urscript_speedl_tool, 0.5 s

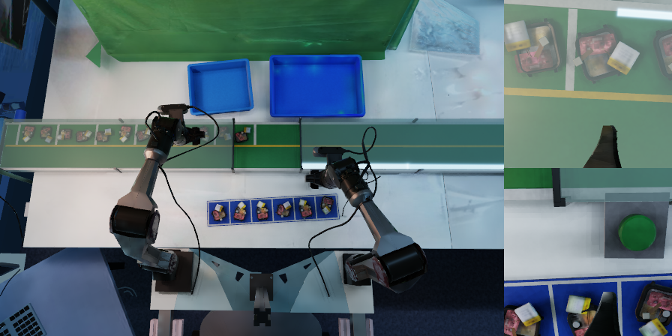R 203 1120 233, -3 100 9, 100 3 -1, 58. L -232 1105 371, 3 98 19, 100 -4 3, 56. Camera 1231, -2 97 24, 100 2 0

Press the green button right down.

speedl(in_tool([0.010, -0.012, 0.009, -0.04, -0.13, -0.01]), a=5) # right
rq_move(107) # right
speedl(in_tool([0.022, 0.009, 0.013, 0.03, -0.14, -0.02]), a=5) # left
rq_move(114) # left
